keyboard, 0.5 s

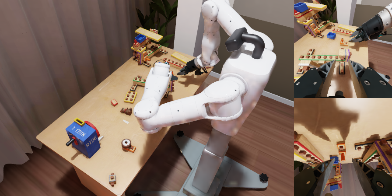R 223 959 1203, -65 70 29, -48 -8 -87, 48. L 116 877 1039, 19 70 69, 96 0 -27, 32. Camera 1036, 0 71 70, 100 0 0

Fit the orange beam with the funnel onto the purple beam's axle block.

R> d8 f1 w1 i3 q5 l1 L> f18 x1
